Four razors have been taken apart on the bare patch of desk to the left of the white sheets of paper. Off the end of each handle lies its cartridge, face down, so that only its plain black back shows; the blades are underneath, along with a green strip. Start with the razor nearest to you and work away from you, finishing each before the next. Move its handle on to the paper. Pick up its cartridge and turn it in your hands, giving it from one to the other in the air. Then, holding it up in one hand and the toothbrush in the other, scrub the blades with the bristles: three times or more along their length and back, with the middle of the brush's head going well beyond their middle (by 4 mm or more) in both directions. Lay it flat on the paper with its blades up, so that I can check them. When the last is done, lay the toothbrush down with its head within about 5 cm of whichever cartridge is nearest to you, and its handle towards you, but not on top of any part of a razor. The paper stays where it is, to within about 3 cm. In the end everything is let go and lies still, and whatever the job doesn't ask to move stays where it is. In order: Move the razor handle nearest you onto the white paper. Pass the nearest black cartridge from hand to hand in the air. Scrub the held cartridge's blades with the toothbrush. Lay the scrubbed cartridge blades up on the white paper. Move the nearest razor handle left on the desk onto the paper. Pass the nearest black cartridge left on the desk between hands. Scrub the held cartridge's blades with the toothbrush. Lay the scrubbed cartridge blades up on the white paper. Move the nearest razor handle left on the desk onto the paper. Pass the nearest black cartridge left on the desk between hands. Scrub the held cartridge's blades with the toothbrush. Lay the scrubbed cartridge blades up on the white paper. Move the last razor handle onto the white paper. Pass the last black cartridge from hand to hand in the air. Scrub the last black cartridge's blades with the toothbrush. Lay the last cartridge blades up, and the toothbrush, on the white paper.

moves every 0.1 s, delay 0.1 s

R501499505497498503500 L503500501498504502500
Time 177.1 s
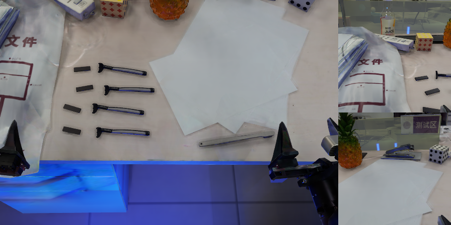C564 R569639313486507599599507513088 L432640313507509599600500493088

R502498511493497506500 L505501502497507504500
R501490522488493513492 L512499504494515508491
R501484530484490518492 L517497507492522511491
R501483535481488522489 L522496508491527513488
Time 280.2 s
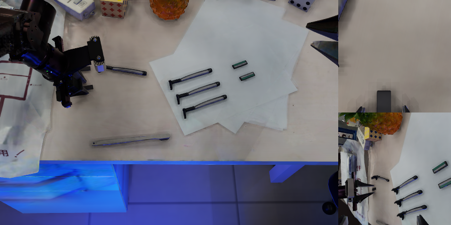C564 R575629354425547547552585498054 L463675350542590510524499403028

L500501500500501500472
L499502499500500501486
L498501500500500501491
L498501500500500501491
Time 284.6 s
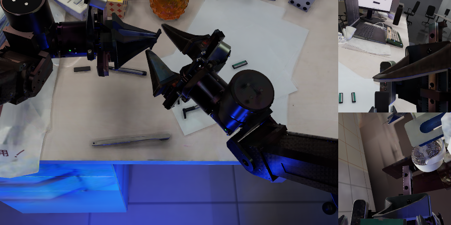C564 R502618341432490572458586472054 L503617342599502512513474404010

R497501498
R498501498500499500460
R498501498500499500460
R499501499500499500460
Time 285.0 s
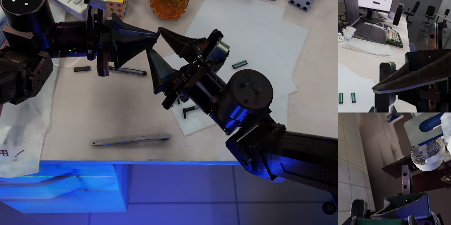C564 R502618341431490572458586472039 L503617342599502512513475404010

R500500499500499500463
R500500499500500500463
R500500500500500500463
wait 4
L500501501500500500520
L500500501500500500520
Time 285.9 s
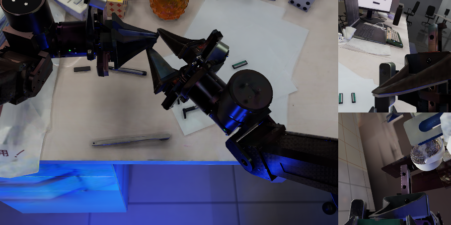C564 R502618341431490572458586472037 L503617342599502512512475404012

L501500500500500500515
hold
hold
hold
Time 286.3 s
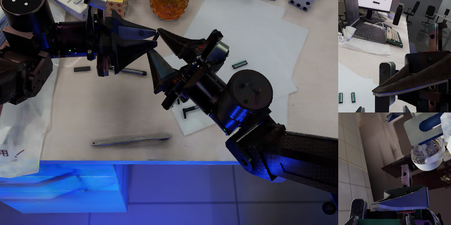C564 R502618341431490572458586472037 L503617342599502512512474404029

hold
R505503500 L495500500
R510505500 L491500500
R516508501508495494490 L484503496501500502500
R521508501516490488490 L480505492502501504500
R520508501526485480490 L481516486504502510500
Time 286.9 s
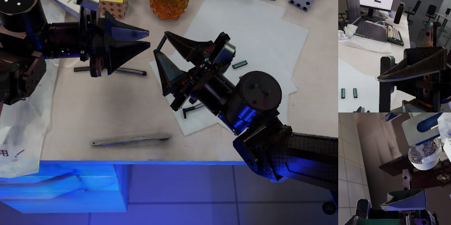C564 R506620342428489569463589475037 L499618341599504513513474404029

R517509499532481476490 L484526482505503515500
R515509498535479474490 L488535479505504517500
R515509497536479473490 L490538479506504518500
R516512498535479473490 L493540480506503517500
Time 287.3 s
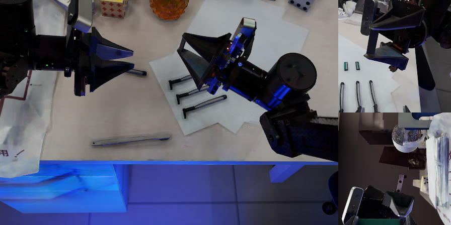C564 R514623343414490549489599501037 L493626336598518510514480403029

R516515498534479472490 L496540479506503515500
R512519496534479472490 L498542478505503514500
R509520493533479473490 L498542479505503514500
R508521491533479474490 L498541480505503514500
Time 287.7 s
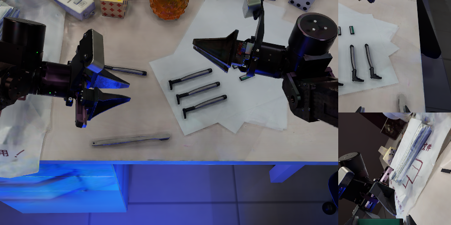C564 R520627344403509521519585550037 L491643328592539509514489402029

R509522490533479474490 L498540480505503514500
R509525489533479473490 L498537483505503512500
R509526488533479472490 L498533487504502510500
R509523489533479473490 L499523493503502506500
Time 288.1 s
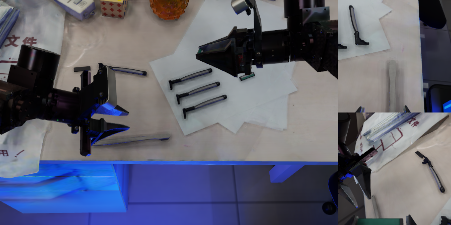C564 R523632343406532507524553581037 L490656321585552508512496401029

R509521490533478473490 L500515497502501503500
R508517492525482478490 L501507499
R506513494518486484490 L501503498
R504506495509493492490 L501501498
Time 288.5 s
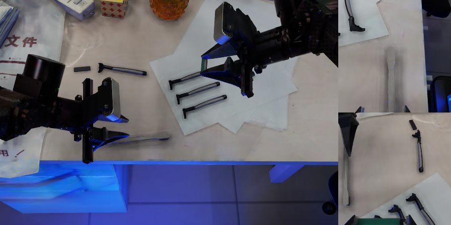C564 R526640341421561504510506599037 L490663320582556509511499401029

R502502496503497497490 L500501497
R500499496 L500501497
R500500496 L501501497
R500500496 L501501498
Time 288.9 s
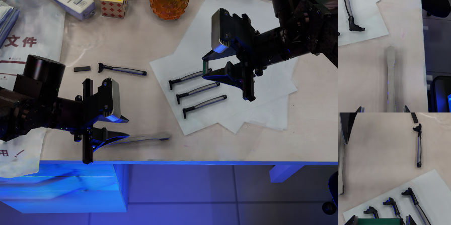C564 R527641341424564505506499600037 L490663320582556509511499401029

R500500496
R500500497
R499500498
hold
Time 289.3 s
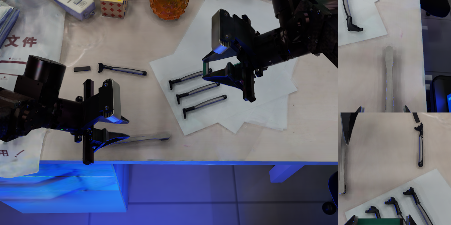C564 R527641340424565504506500600037 L490663320582556508511499401029

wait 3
L508509499
L515519499
L516523500
L514521503
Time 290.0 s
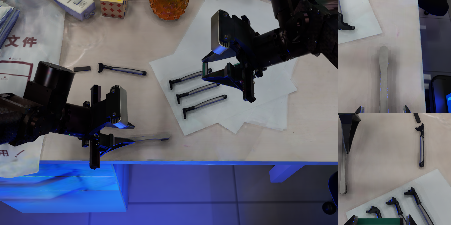C564 R527641340424565504505500600037 L493668318582557507509499400029

L510516504
L506513503
L503508503
L502505502
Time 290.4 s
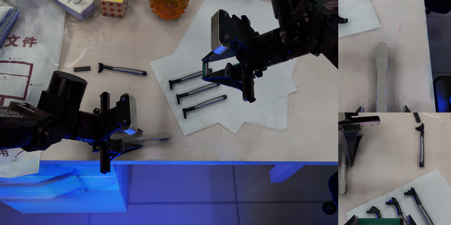C564 R527641340424565504505500600037 L497674319582557508510499400029

L501502502
hold
hold
hold
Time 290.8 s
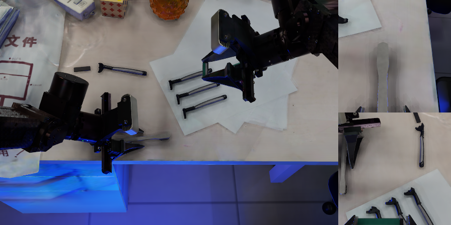C564 R527641340424565504505500600037 L497675319582556508510500400029

hold
hold
hold
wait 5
L499501500499500500471
